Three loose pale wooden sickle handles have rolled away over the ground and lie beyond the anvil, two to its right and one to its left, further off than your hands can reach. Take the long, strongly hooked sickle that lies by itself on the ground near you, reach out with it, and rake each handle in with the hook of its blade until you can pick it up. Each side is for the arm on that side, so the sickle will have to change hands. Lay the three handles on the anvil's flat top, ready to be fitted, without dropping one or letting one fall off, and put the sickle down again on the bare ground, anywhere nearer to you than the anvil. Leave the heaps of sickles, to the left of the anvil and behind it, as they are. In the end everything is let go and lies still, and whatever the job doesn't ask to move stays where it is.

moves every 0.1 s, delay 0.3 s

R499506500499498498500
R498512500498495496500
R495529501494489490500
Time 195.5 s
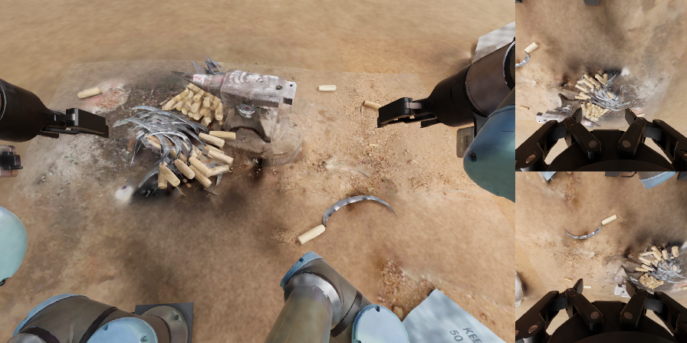C560 R575586330497588547400499495087 L419587322498588548400500496088

R494541501492484486500
R491557502489478481500
R490564502488476479500
R489570502487474477500
R489570502487474477500
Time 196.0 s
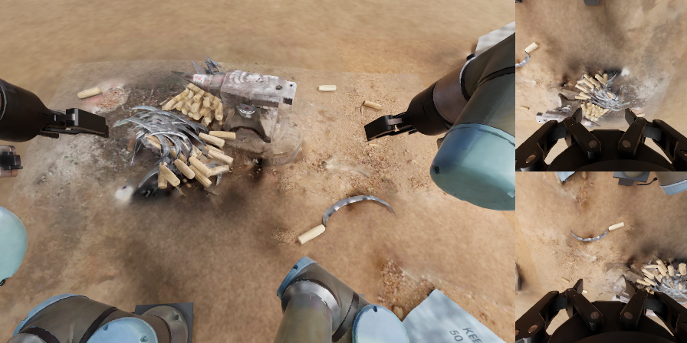C560 R573597330502592540403511480087 L419587322498588548400500496088

R489569502486473477500
R489569502486473476500
R490568501486473476500
R490569501487473477500
R489568498487474477500
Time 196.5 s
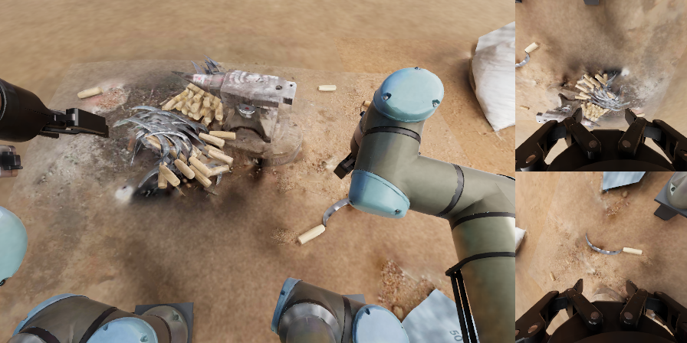C560 R568628331523594526429534439087 L419587322498588548400500496088

R489568494487474477500
R490567487487474477500
R491566483487474477500
R491565475487475477500
R490564471487475478500
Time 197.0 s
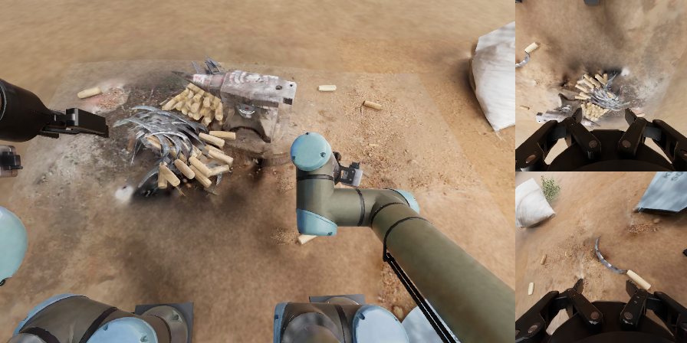C560 R563659330548585522475537410087 L419587322498588548400500496088

R491564466487475478500
R491564464487475478500
R493556466489478480500
R493549470490481483500
R496533480493487489500
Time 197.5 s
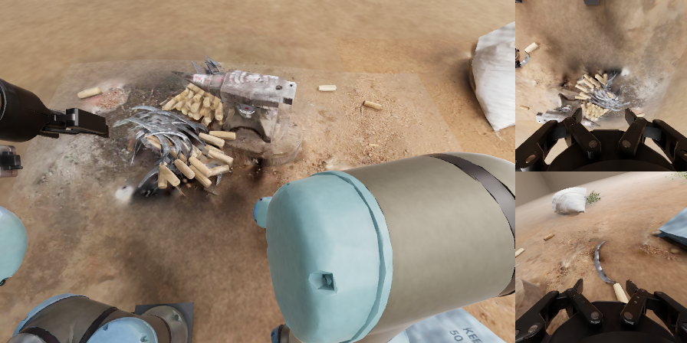C560 R559689318565570530524518405087 L419587322498588548400500496088

R497523486495491492500
R499509495498497497500
R499505498
hold
hold
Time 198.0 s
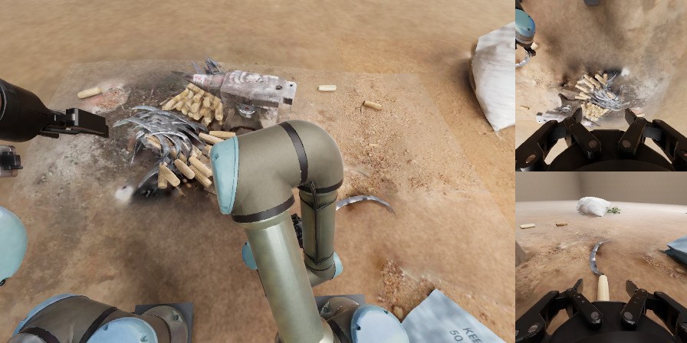C560 R557706307571559538548499412087 L419587322498588548400500496088

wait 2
R502505503
R505510505
R511522512501500499500
R516530516
R521537515502499499500
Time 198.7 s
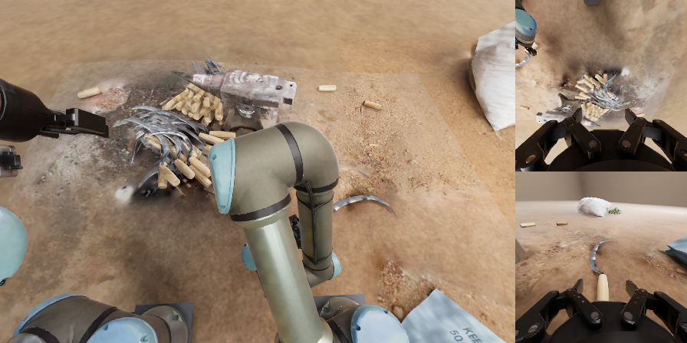C560 R557708308571559538548499412087 L419587322498588548400500496088

R523537510
R520532505
R517526502
R510517500
R507512499
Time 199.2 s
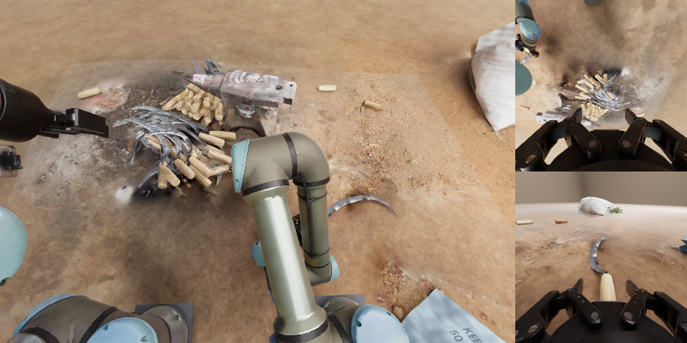C560 R565722313571557540549500413087 L419587322498588548400500496088

R502505500500500499490
R501502500500500499490
R500500500500500500473
R500500499500500500482
R500500499500500500460
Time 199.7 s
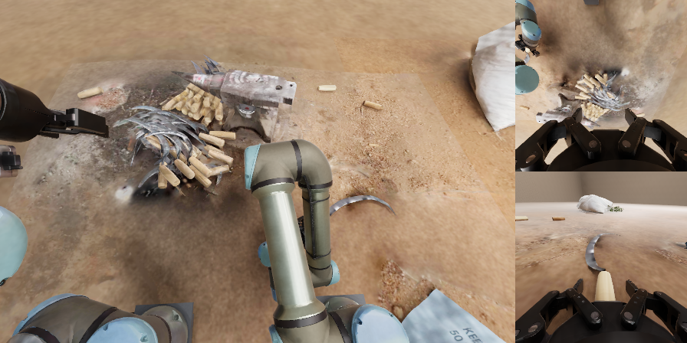C560 R569728314572557540549500413082 L419587322498588548400500496088

R499500499500500500460
R499500500500500500460
R499500500500500500460
R500500500500500500467
R500500500500500500467
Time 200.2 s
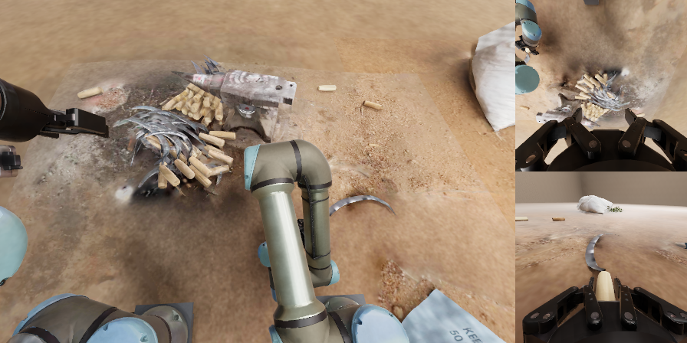C560 R569728314572557540549500413038 L419587322498588548400500496088

R500492503500500500467
R499485507
R505469515499499499490
R511460521498499498490
R527453527496497496490
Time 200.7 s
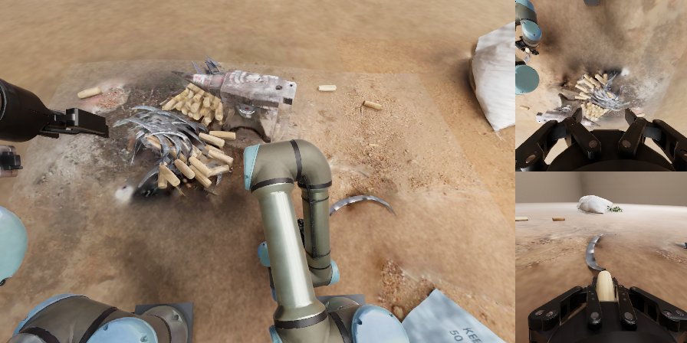C560 R569727314572557540549500413033 L419587322498588548400500496088

R538454529495496495490
R544459534494494495490
R541464539495494495490
R536475549497494496490
R533483556498495496490
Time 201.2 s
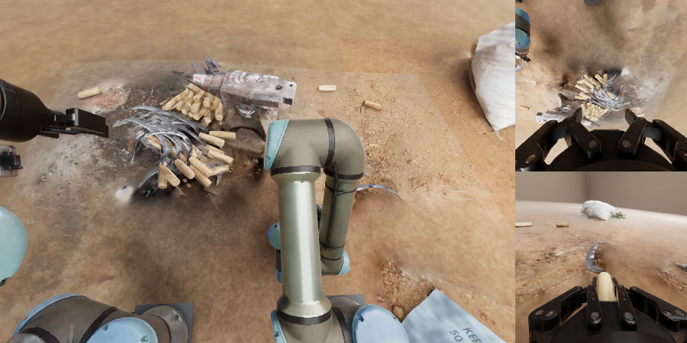C560 R579709325573556540552493415032 L419587322498588548400500496088

R527494564499495498490
R524499569500494499490
R523503572500494500490
R523503572500494499490
R523502572500495499490
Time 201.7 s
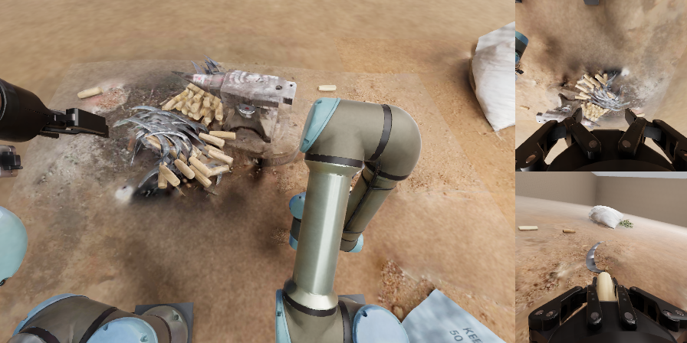C560 R594701349572554544559486421032 L419587322498588548400500496088

R522503572501495499490
R522505571500495499490
R522505571500494499490
R523505572500494499490
R523505571500494499490
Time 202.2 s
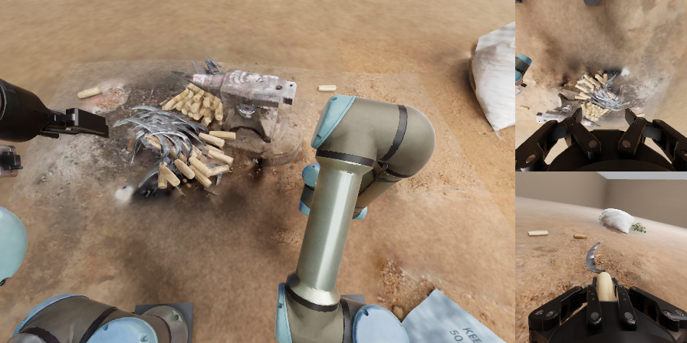C560 R605703383568553550566486426032 L419587322498588548400500496088

R523505571500495499490
R522505571500494499490
R522505571500494500490
R522506571500494500490
R523506571500495499490
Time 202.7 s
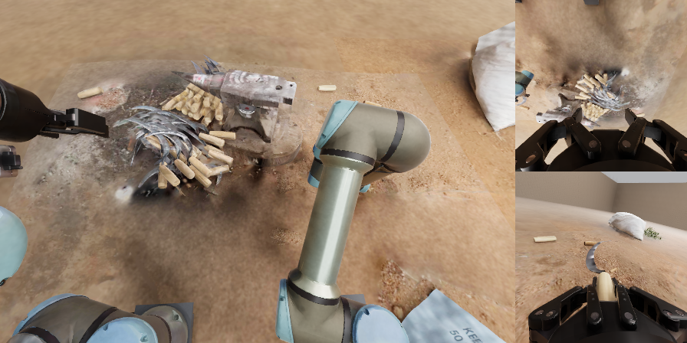C560 R615705416564552557572485432032 L419587322498588548400500496088

R523505571500495499490
R520505563500495499490
R517504555500496500490
R511504537500497500490
R508503525
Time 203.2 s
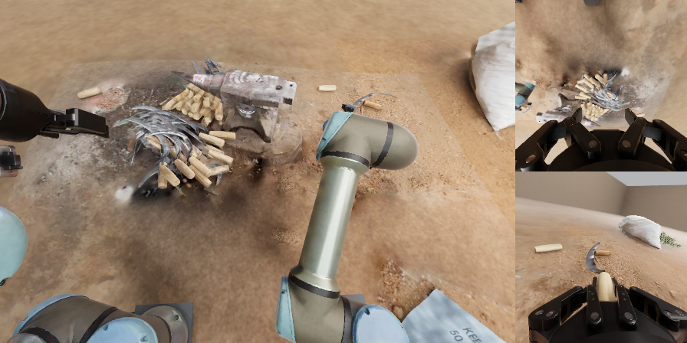C560 R625707449559551562578484439032 L419587322498588548400500496088

R503502510
R502501505
hold
hold
R499506500
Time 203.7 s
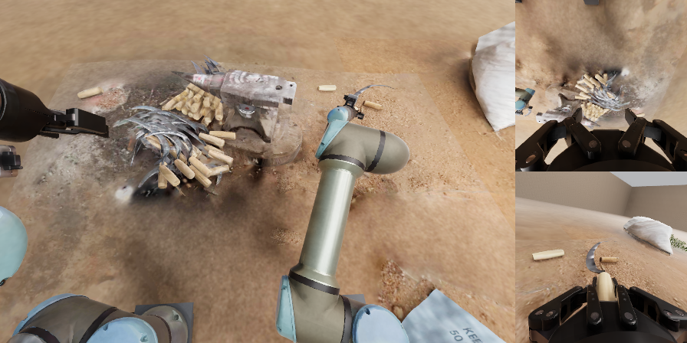C560 R630708463557551564580484442032 L419587322498588548400500496088

R497512500500500501490
R493526500500502504490
R489536500501503506490
R486538489500503506490
R487531477500502505490
R489516457499501503490
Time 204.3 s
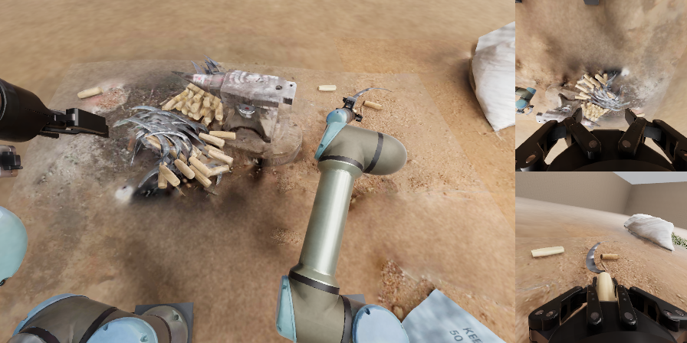C560 R628714463557552564579486441032 L419587322498588548400500496088

R491502447
R493496438
R492496438499500500490
R492495438
R493494438
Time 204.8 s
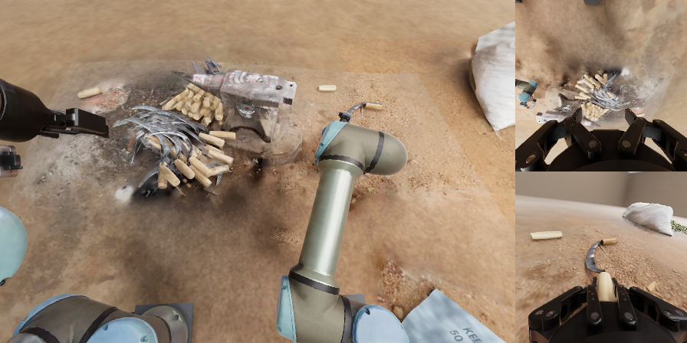C560 R623724446555556562579490439032 L419587322498588548400500496088

R493495438499500500490
R493495438
R493495438
R493495438499500500490
R493495437
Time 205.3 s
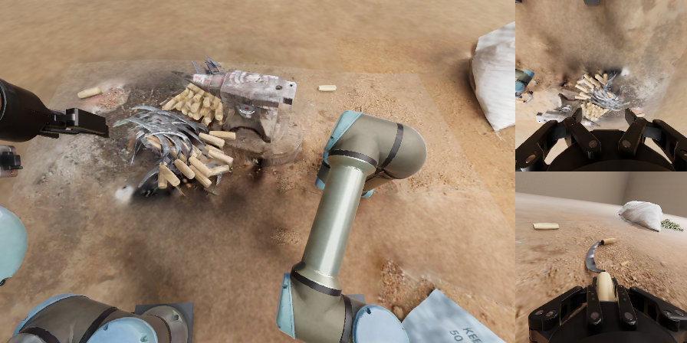C560 R620723417555558561579489439032 L419587322498588548400500496088

R492495438
R493495443
R494495450
R497496465
R497498476
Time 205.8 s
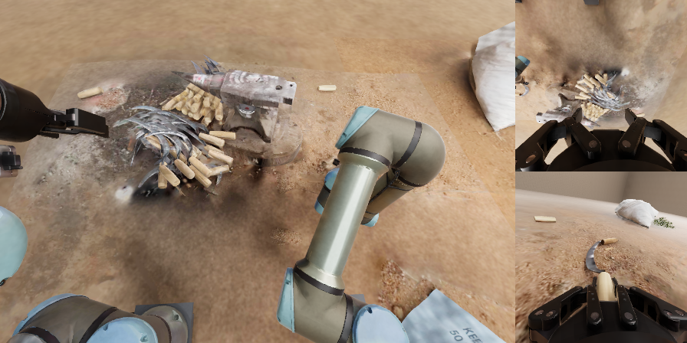C560 R616722388555559560579488439032 L419587322498588548400500496088

R498500490
R499500495
hold
hold
hold
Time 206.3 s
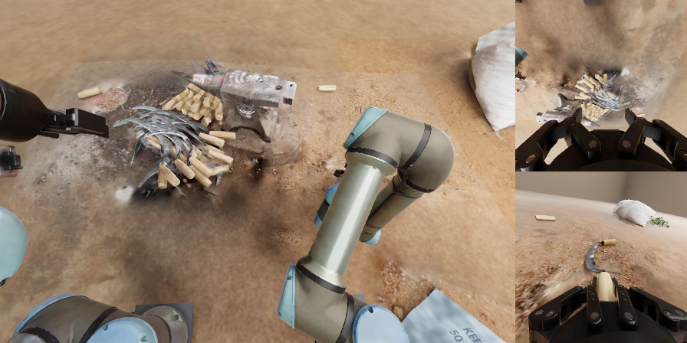C560 R615721375555558560579489439032 L419587322498588548400500496088

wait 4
R501494505
R501488510
R500471522
R497459530
R494450541500499500490
R490450545500498500490
R486463556501493500490
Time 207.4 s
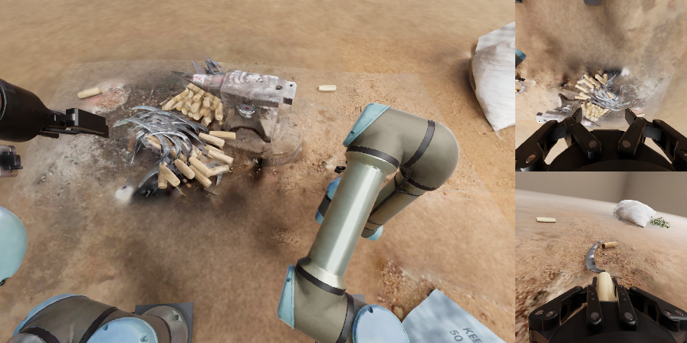C560 R615715380555559560579488439032 L419587322498588548400500496088

R483476563502490500490
R481491571503486500490
R479497572502485500490
R479501573502484500490
R478500573502484500490
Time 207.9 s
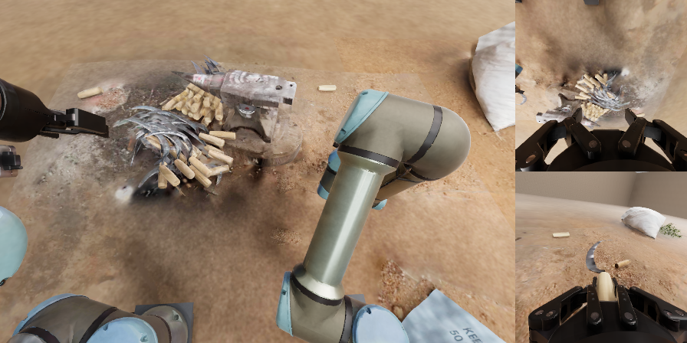C560 R610699404549558565584489447032 L419587322498588548400500496088

R478500573503484500490
R478500573503484500490
R478500573502484500490
R478500573502485500490
R480500565502486500490
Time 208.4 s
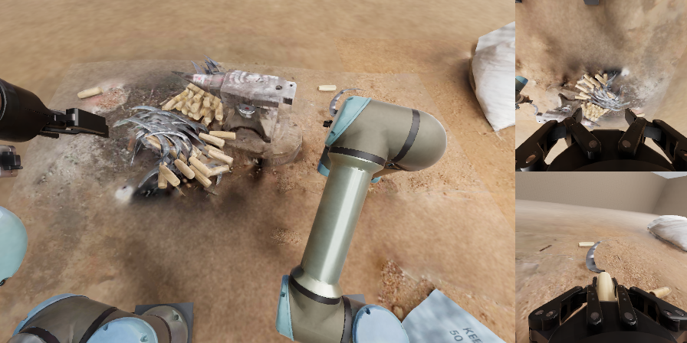C560 R601698437531555577594491469032 L419587322498588548400500496088

R483501557502488500490
R488501538501491500490
R491501526501494500490
R495500511
R497500505
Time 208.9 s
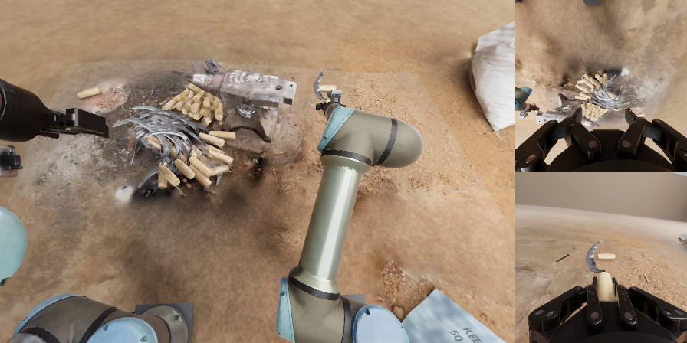C560 R593698467513552584599492489032 L419587322498588548400500496088

R498501500
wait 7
R499505500499500501490
R499511500
R499526500497501501490
R499537500496501501490
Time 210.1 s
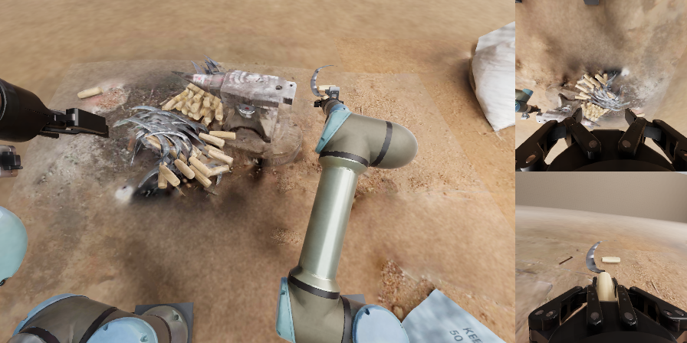C560 R591699471510552585599492493032 L419587322498588548400500496088

R498538489496502501490
R497532478497503501490
R496518458499506501490
R495508448499507501490
R497500439500507502490
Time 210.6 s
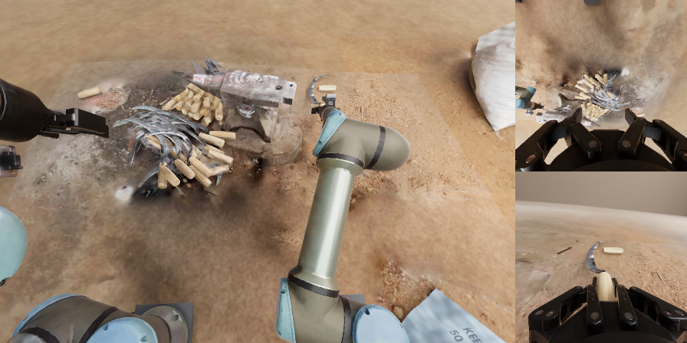C560 R590711469510556582599493492032 L419587322498588548400500496088

R499497440500507501490
R504498439500506501490
R506497439500505501490
R506497439500505501490
R503497439500506501490
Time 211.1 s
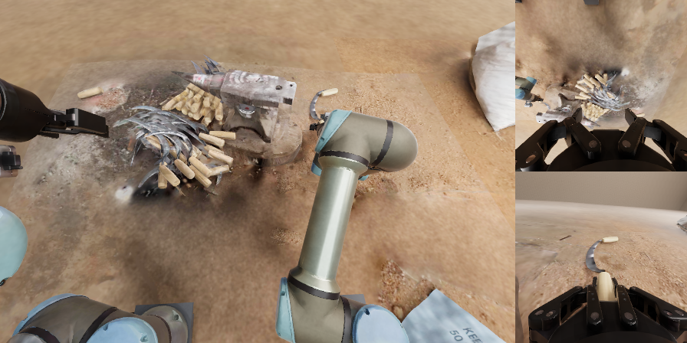C560 R588716444517557580598495483032 L419587322498588548400500496088

R502497438500507500490
R502497438500507500490
R503498438499506500490
R506499438499506500490
R510499439499504500490
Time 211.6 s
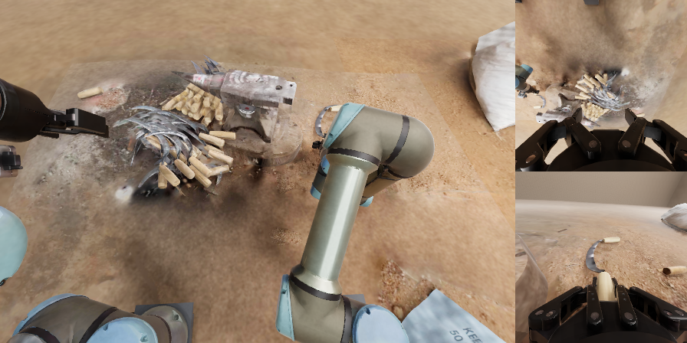C560 R589716415523558578597496474032 L419587322498588548400500496088

R513499440
R512501446
R511502451
R508501466
R506501476499500499490
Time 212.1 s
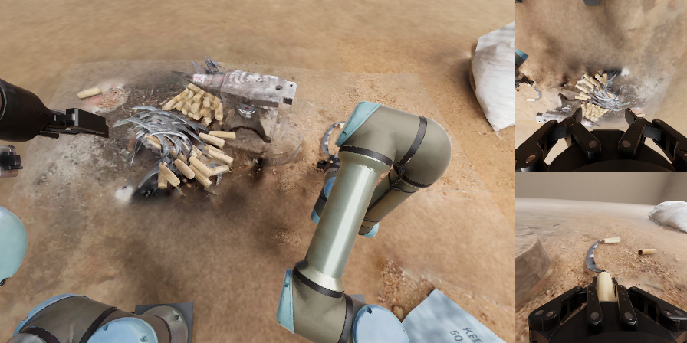C560 R592716387528559576595496468032 L419587322498588548400500496088

R503500491
R502501496
hold
hold
hold
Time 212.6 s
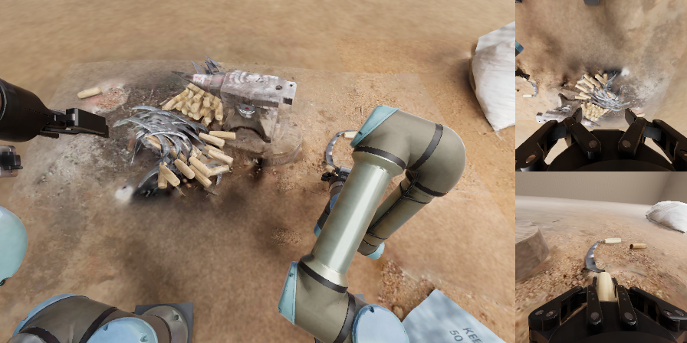C560 R594717375528559575595495469032 L419587322498588548400500496088

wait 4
R499493505
R498487510
R493468513
R488456512
R479442502502502499490
R474440492502504499490
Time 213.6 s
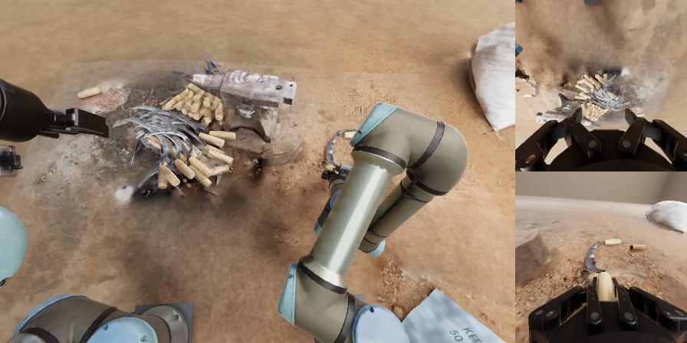C560 R594714377528560575595495468032 L419587322498588548400500496088

R464441478504509497490
R459446471505513495490
R454450466507516494490
R455450465507517495490
R452458466507517497490
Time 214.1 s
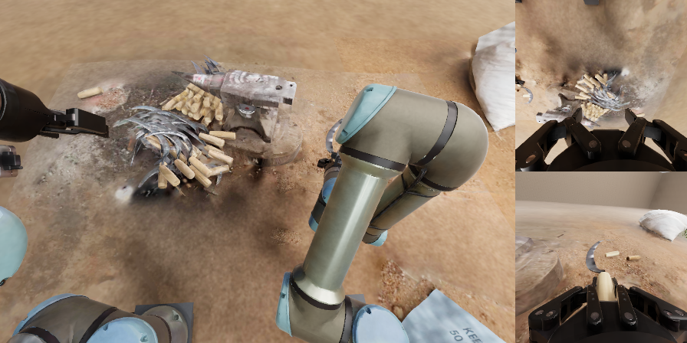C560 R583690374536557574592493461032 L419587322498588548400500496088

R450465467506517498490
R447479469505517501490
R446485470505517504490
R443499472505517507490
R441506473505517509490
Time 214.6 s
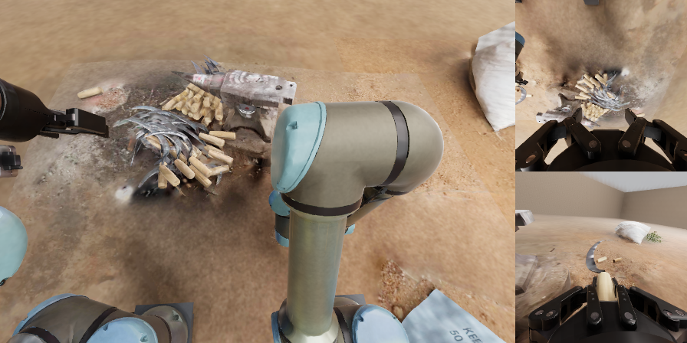C560 R561671358558547566577493437032 L419587322498588548400500496088

R437519475505518512490
R436524476505518514490
R436529477504518514490
R436530477504517514490
R444534480504515512490
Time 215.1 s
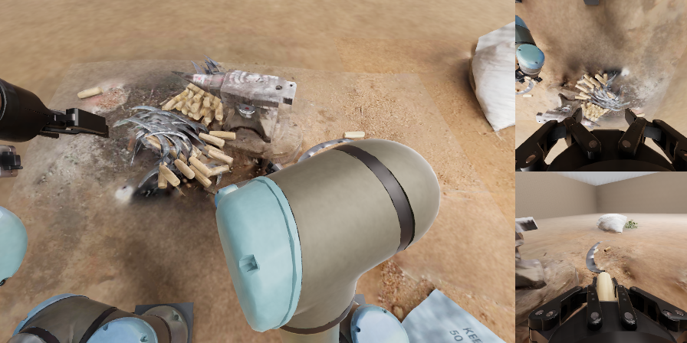C560 R535674345568552551557507418032 L419587322498588548400500496088

R452538482503513511490
R467545487502509507490
R476549491501506505490
R489555495501502502490
R494557498
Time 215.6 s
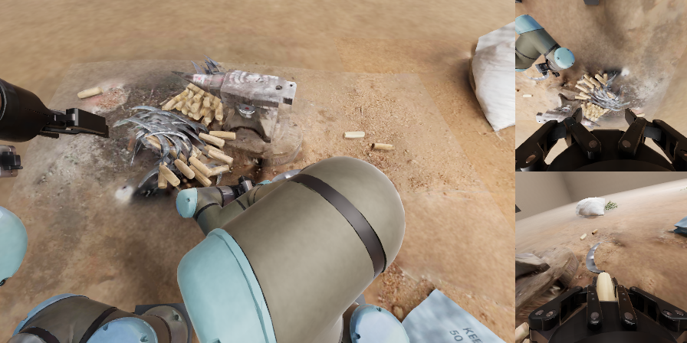C560 R509690336568563538532520408032 L419587322498588548400500496088

R499555498
R499550499
R500534499
R499521500
R499507500500500500527
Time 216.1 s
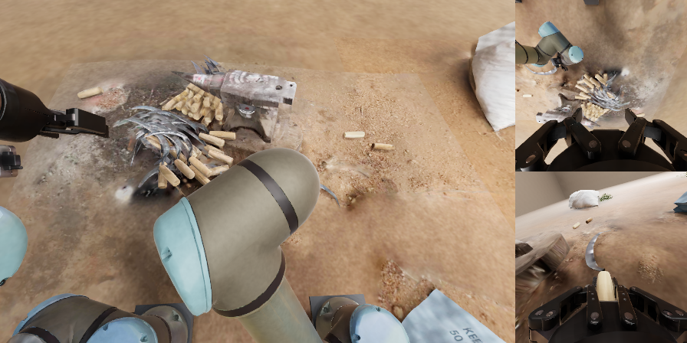C560 R505714335567565536528522407032 L419587322498588548400500496088

R499503500500500500527
R500500499500500500528
R500500499500500500521
R500500499500500500509
hold
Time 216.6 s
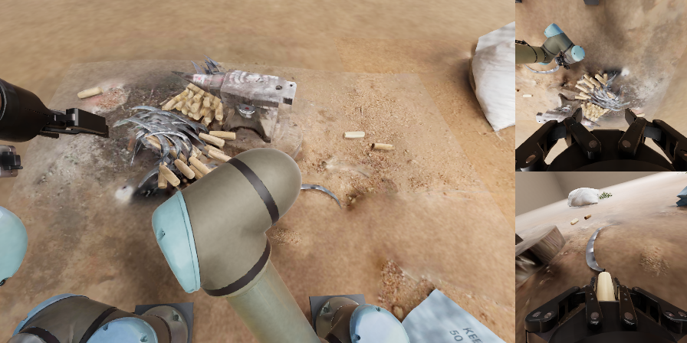C560 R505722335567565536528522407045 L419587322498588548400500496088

hold
R500490500
R500480500
R503459502
R507446504499500501500
R527450514499500503500 L503506500499498498500
